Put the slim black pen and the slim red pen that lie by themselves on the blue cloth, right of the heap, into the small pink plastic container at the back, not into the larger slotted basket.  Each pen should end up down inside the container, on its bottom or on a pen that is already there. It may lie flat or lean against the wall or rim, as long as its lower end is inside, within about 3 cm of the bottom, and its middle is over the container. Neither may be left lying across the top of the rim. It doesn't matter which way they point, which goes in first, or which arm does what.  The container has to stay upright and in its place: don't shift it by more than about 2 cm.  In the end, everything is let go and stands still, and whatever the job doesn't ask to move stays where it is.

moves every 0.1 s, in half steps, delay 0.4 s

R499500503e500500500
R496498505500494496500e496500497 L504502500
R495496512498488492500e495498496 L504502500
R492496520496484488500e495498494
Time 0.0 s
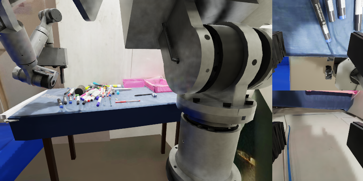C515 R601470484494595530476470592072e563452448 L394533419498600500597502523072e390517382

R487496527496478484500e495498494
R482496531497474481500e492500493
R479496538496470479500e492498493
R472498546494464479500e491496491
R463502550493460477500e491496491
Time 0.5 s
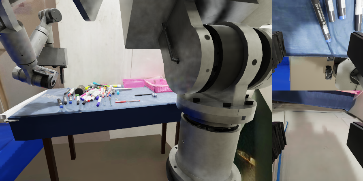C515 R601470488499596527466474590072e563452448 L394533419498600500597502523072e390517382

R452506551493456474500e490498489
R442510554493452474500e489498488
R432514555493448474500e490496489
R419522553492444475500e489498488
R407530547492442475500e489496488
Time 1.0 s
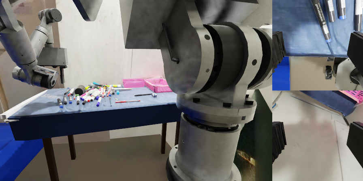C515 R594470500510597523436488576072e562451446 L394533419498600500597502523072e390517382

R397538539492440475500e489496488
R386546531490438476500e489496488
R377554518488436477500e489494488
R371562503487434480500e489496488
R369570486486432482500e488498486
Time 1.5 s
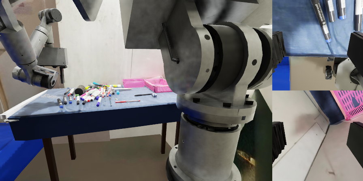C515 R574477515520595525407511535072e560451444 L394533419498600500597502523072e390517382

R370576470487432484500e487498484
R370582452486434485500e487498484
R374588434484434486500e491496487
R387588419485436488500e488498486
R397588404483438489500e487500484
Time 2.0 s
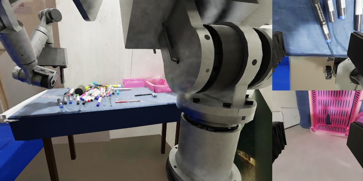C515 R541494517521594527408528474072e557450441 L394533419498600500597502523072e390517382

R404590387480440492500e491494487
R418584380480442492500e488488486
R440576378484446490500e485490479
R454570380485450492500e491494487
R466566376483452493500e492498488
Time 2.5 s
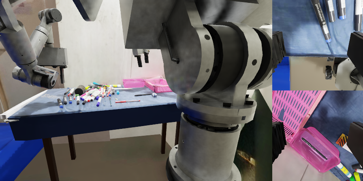C515 R510518497515596523442528423072e555450438 L394533419498600500597502523072e390517382

R476558379483456493500e492498488
R488552385484460495500e493498490
R495544397485466497500e496494493
R503536409487470496500e495498491
R506528423491476496500e496498493
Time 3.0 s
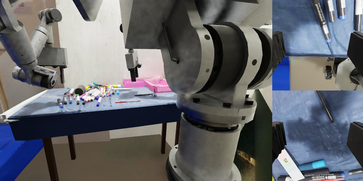C515 R497538465513598513485515402072e554449436 L394533419498600500597502523072e390517382

R507520438492480497500e496498493
R505514457495484498500e497496495
R502506477497490499500e497498495
R500502491e498500496
hold
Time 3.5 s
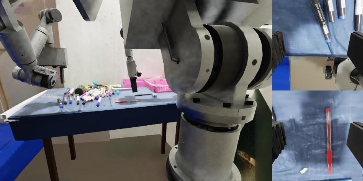C515 R497548440514599503512501401072e552448434 L394533419498600500597502523072e390517382

hold
hold
hold
R498512501498500510495
R496524502498500521495
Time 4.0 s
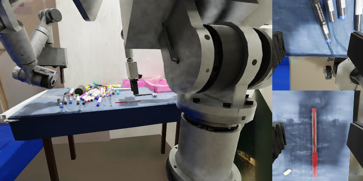C515 R497550435514599501517499402072e553448435 L394533419498600500597502523072e390517382

R500518504497500517490
R503518505497500517490
R497526504496500522490
R502520504496500518490
R501520506497500517490
R500526504498498521490
R502522504497500517490
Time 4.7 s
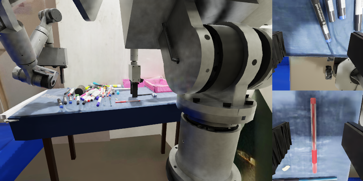C515 R496555435496600498518499402057e560445443 L394533419498600500597502523072e390517382

R504516503499500507490e514510515
R501514502499500503490e505514506
R502512499500500500490
R499508498500500500494
R500506500500500500493
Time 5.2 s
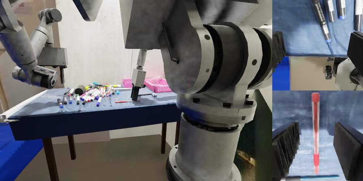C515 R495560436480598496518500402038e567444450 L394533419498600500597502523072e390517382

R500506500500500500494
R500506500500500500494
R500506500500498500495
R500502500500498500490
R502500499500500500491
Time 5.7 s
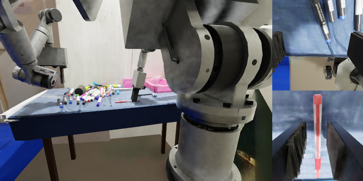C515 R496563436479598496517499401023e567446451 L394533419498600500597502523072e390517382

R500500500502500499494
hold
hold
hold
hold
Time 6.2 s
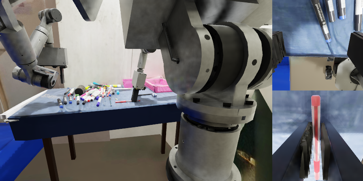C515 R496564436479598495518499402009e567447451 L394533419498600500597502523072e390517382

R500488500
R500476500
R500472500
R500472500
R498470501
R498470501
R500472500
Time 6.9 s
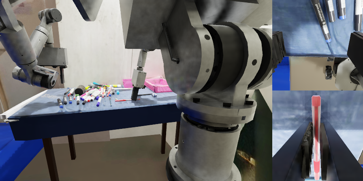C515 R495561436479598496518500402008e567445450 L394533419498600500597502523072e390517382

R500478500
R498488501
hold
hold
hold
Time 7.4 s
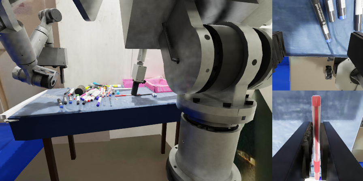C515 R496553436479598496518500402008e569440451 L394533419498600500597502523072e390517382

R493500526504500503500e505504504
R474502599516502510500e513512512
R463500687531502518500e523522522
R475492758546500519500e532528528
R505480796556498514500e539534532
R541470796561496505500e541534531
